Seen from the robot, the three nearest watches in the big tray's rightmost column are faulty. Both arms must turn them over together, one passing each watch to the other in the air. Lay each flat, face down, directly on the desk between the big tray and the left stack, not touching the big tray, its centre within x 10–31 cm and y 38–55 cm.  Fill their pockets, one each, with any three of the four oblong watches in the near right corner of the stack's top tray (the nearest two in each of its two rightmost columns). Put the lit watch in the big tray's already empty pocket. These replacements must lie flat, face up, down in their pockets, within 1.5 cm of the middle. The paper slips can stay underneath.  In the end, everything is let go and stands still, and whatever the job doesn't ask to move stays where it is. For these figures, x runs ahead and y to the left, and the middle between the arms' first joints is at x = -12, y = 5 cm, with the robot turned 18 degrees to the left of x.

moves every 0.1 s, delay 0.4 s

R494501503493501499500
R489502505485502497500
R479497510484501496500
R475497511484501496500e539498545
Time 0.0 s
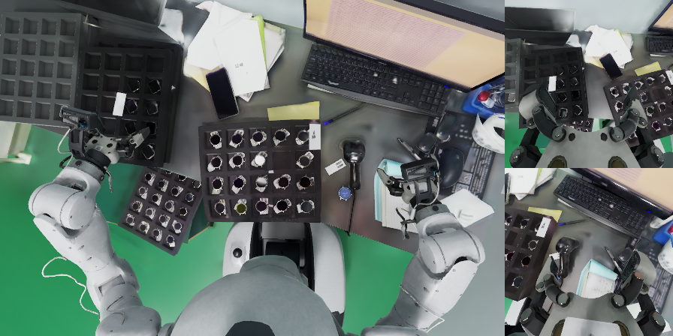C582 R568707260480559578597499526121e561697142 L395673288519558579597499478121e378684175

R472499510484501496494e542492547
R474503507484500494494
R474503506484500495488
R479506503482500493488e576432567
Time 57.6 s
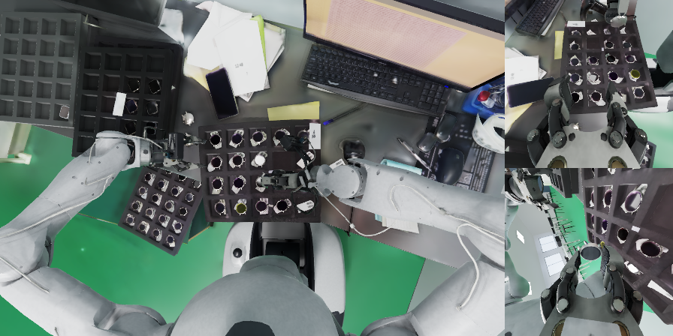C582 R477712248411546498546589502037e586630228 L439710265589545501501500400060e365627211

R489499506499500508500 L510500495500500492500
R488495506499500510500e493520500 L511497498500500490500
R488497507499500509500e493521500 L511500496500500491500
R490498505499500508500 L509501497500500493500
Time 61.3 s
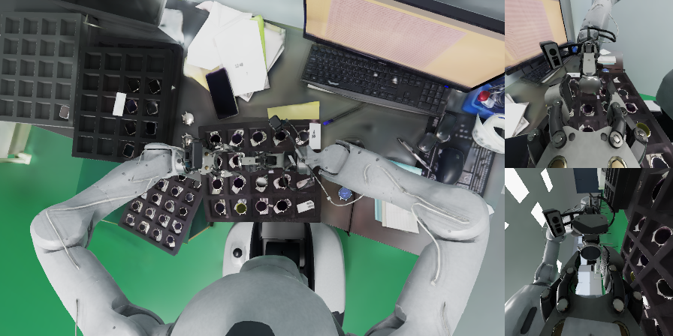C582 R463706260400501499501600501037e577655230 L465706260600500501501500400055e373644218

L501500500500500500494
L500500499500500500494
L500500499500500500494
L500500499500500500504
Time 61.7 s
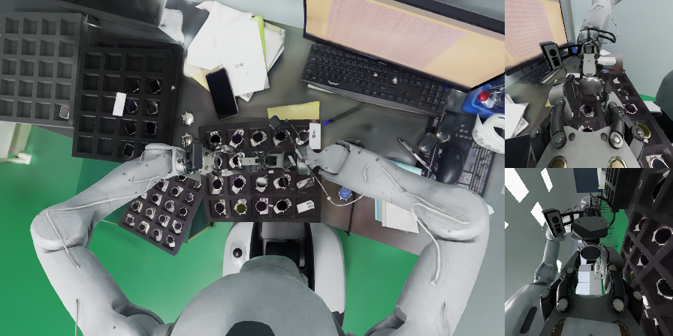C582 R463706260400501498501600501037e577655230 L465705260600500502502499400047e373644218

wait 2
R500500500500500500514
R500500500500500500505
L500500500500500500504
hold
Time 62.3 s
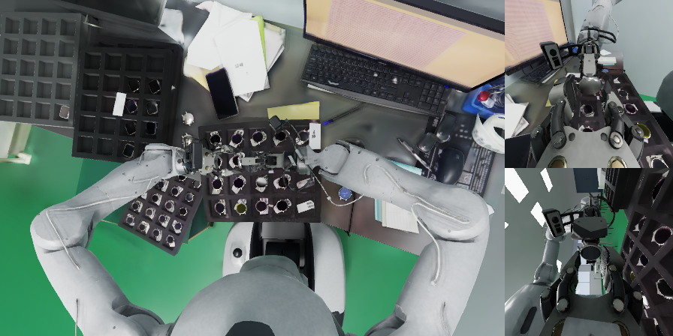C582 R463706260400501498501600501037e577655230 L465705260600500502502500400046e373644218

hold
L500500501500500500504
hold
hold
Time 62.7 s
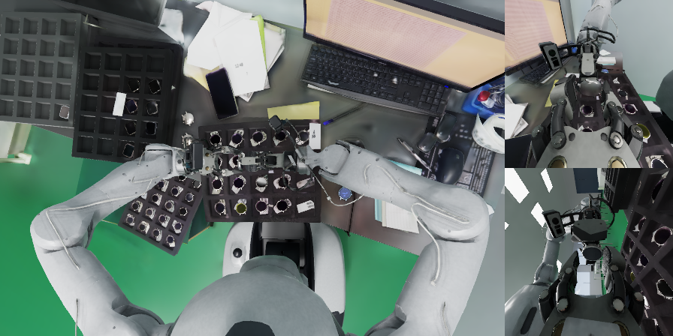C582 R463706260400501499501600501043e577655230 L465705260600500502502499400042e373644218

R501500500
R505500500 L495500500
R510500500 L491500500
R516501500504496498500e512500494 L483502500500500507500
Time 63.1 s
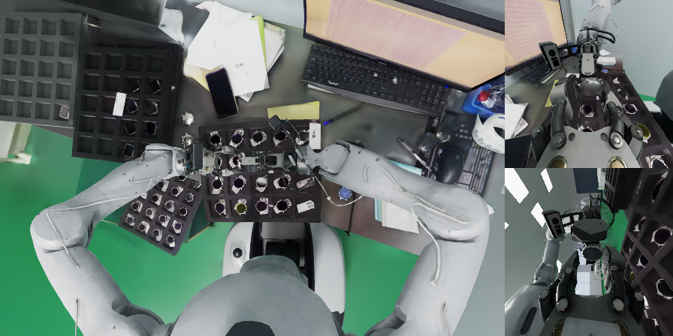C582 R463706260400501498501600501043e578655230 L465705260600500502502500400042e373644218

R520502499508492496500e512497494 L477503500500500513500
R524502502511491495500 L473502501500500516500
R526503500513489493500 L472504500499500517500
R527502499514489493517 L471505500500499518500
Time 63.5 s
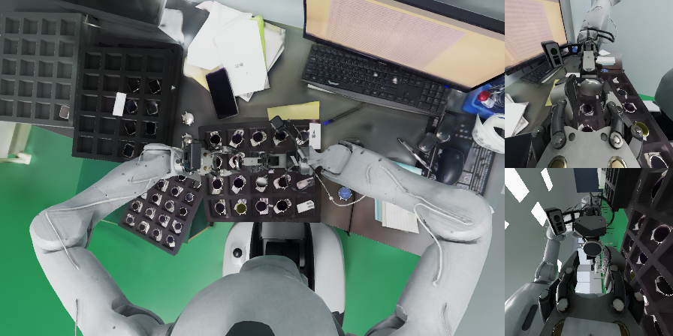C582 R467706258400503493502600505042e580654229 L460707260600506501501499400042e371641216

R527502498514488494517e511492496 L472506500500499518500e486483480
R526504497513488494512e511496495 L472507500500500518500
R525503498513489494500 L473507501500500517500
R526504496513489494500 L473508501500500518500
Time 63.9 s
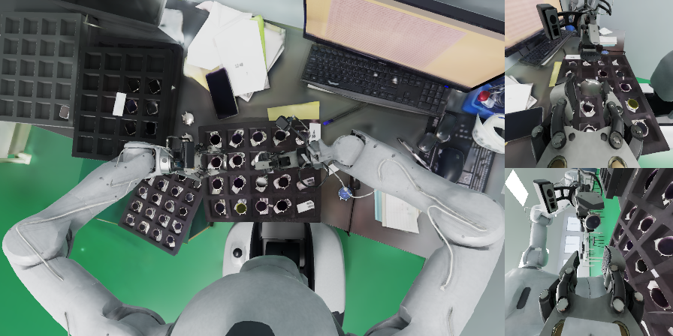C582 R475706256403513480508598520047e583651228 L450710260596529501502500400042e366634212

R526502497514488494500 L474510500500500518500
R525504495513488493500 L475510501500500517500
R524504495513488494500e510497493 L475511500499500518500
R525505494513488494500e512501491 L475512500499500518500
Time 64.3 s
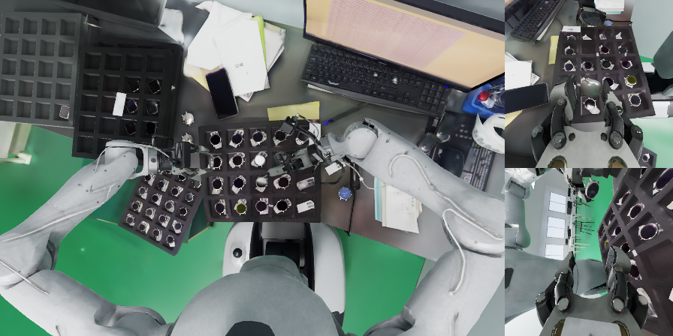C582 R487708253411529465512590543059e586648227 L437715261583556501502500400042e362627206

R524504494513489495500 L476513500500500517500
R524504493513488494500 L476515499500500518500
R524504494513488494500 L477515499499500518500
R524505494513488494500e510498492 L479516500499500518500
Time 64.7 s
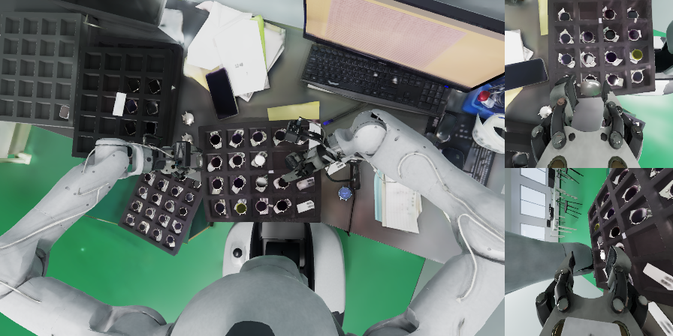C582 R495710250421543457512580559059e589644225 L428721261567574501501500400042e361624204

R525506493513487494500e511501490 L479517501499500518500
R523506493513488495500 L481519499499501518500
R523507492513488495500 L482521499499501518500e512493519
R523507493513488494500 L485523498499501518500e515496522
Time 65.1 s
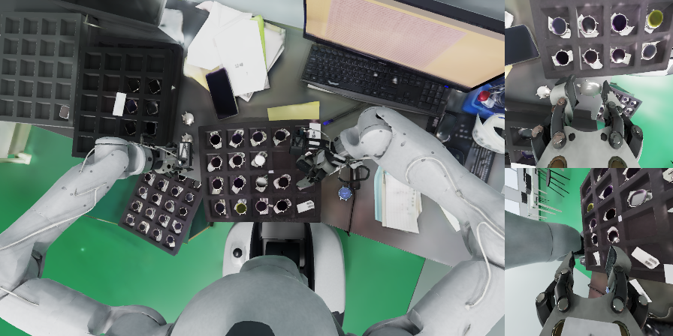C582 R505713247434559453507567574059e592643223 L417728262545589502502501400042e362621205

R522507494513488494500 L485525498499501518500
R522508493513487494500e511504488 L491525497499500516500
R522509492512487494500e511506487 L494525496498500515500
R521510491512488495500 L499522497498501509500
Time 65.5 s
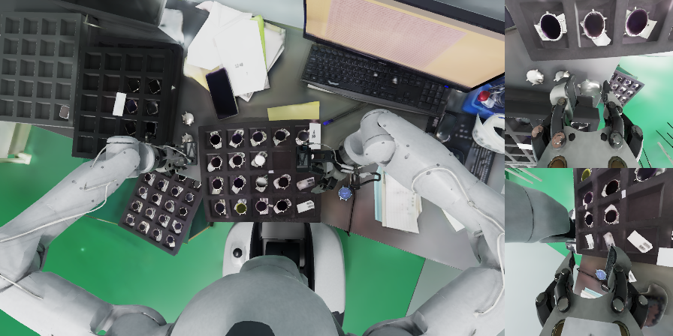C582 R515717243449573455497552586059e596642219 L408736263520598502502502400042e366620212

R521512491512488495500 L501520498
R520513491512488495500 L500514499
R520514491512488494500 L500509499
R518515491512488494500 L500505500
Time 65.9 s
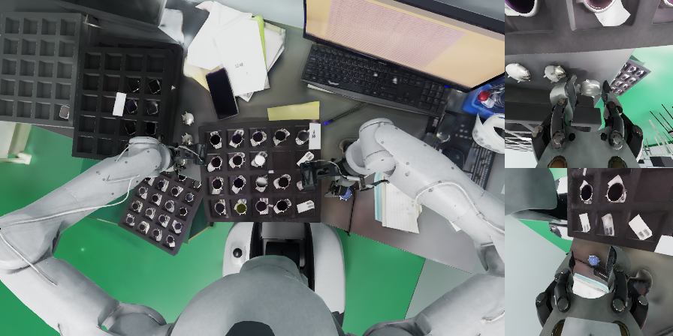C582 R525721240467587463483534593059e601643214 L405747262500600501501501400042e373622220

R517516492512487495500 L500503500
R515518492512487495500 L500501501501500500518
R514520491512488494500 L501500501501500500518
R511522491511488494500 L501500499500500499514
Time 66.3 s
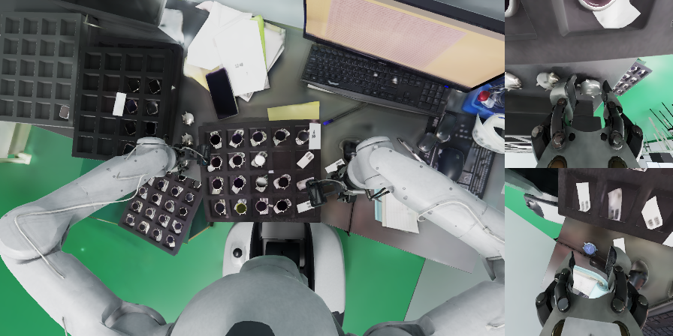C582 R533727237482595475469518593059e604644209 L405750262500600501501501400042e375624222

R508524492511488495500
R504522493510489495500
R502518493508490495500
R500510495504494498500e497497505 L500493500
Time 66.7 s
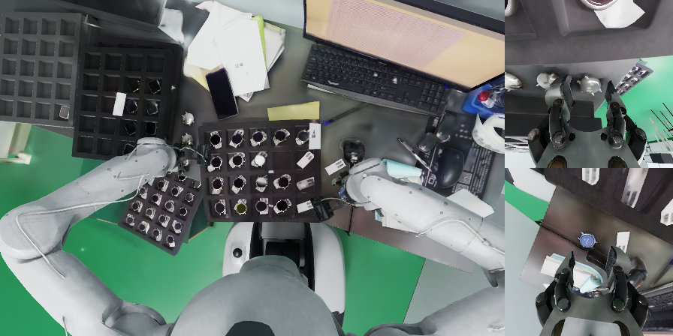C582 R538734236493599489455507589059e606647205 L405750262500600502501502400059e375624222

R499504496e498492506 L500486500
L500478501
L500477501
L500480501e491494489
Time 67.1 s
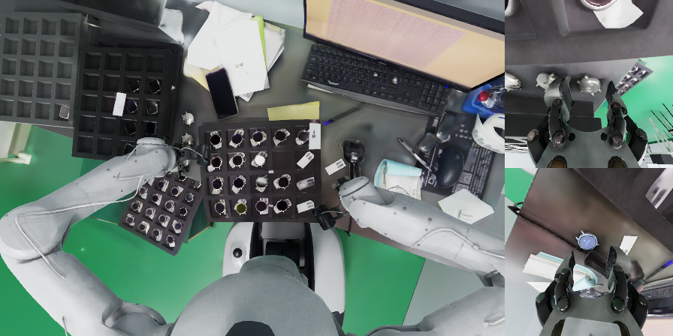C582 R539742234500600500444500583059e606649205 L405749262500600501500501400059e374623221

L500484501e492497490
Re498492506 L501491501
Re497491507 L502492501
L501492500
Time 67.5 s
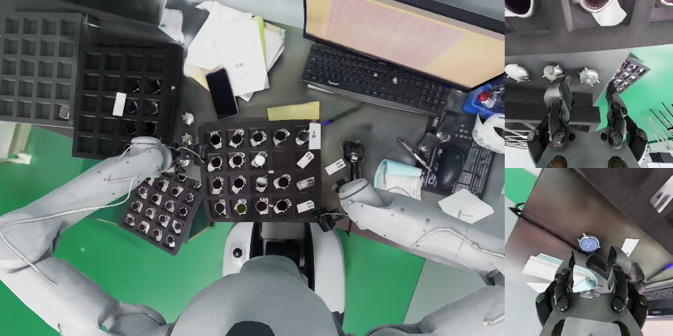C582 R539741234500600501443500582059e605647206 L405741262500600501500501400059e371620218

L500491501
L500492501
L500493501
Re497490507 L500493500
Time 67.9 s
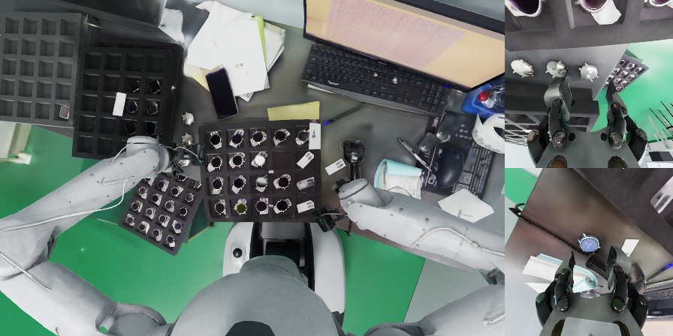C582 R539741234500600501443499582059e605646207 L405738262500600501501501400059e370619216

Re497490508 L500493500
L500495500
L500498500
hold
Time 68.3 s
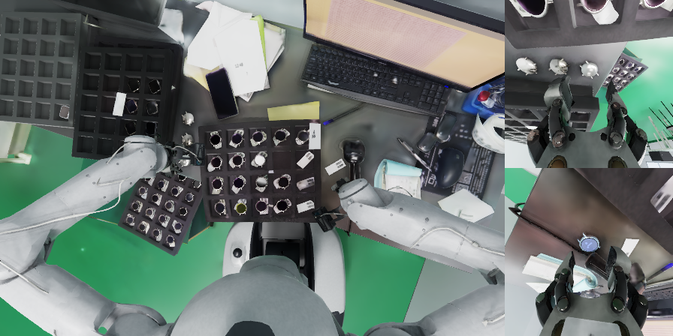C582 R539742234500600500444500583059e605645207 L405735262500600501501501400059e369618215

hold
hold
hold
hold
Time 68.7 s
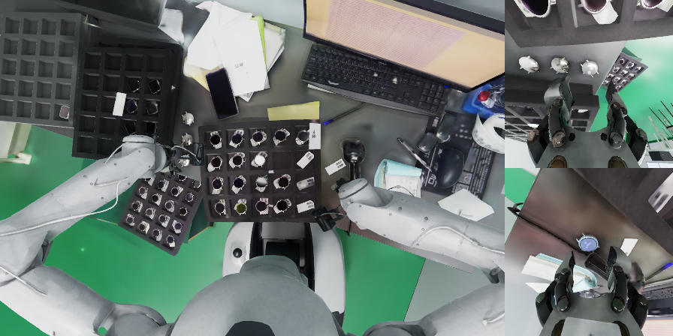C582 R539741234500600501443500582059e604643209 L405734262500600502501502400059e369617215

hold
R500504499500497500500
R500507498500493500500
R501510496500491499500
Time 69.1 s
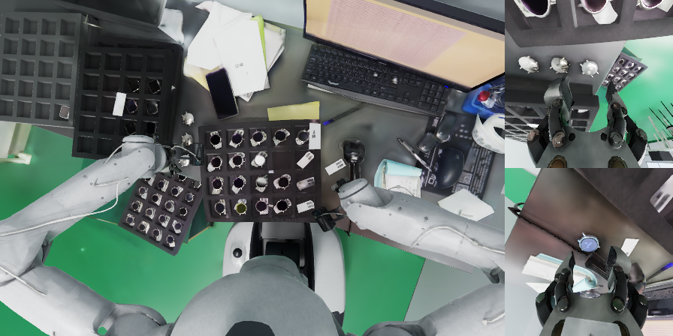C582 R539741234500600501443500582059e604643209 L405734262501600502501501400059e369617215

R501510496500491499500
R501511496500495500500e495496508
R501511498e494494509
R502507501
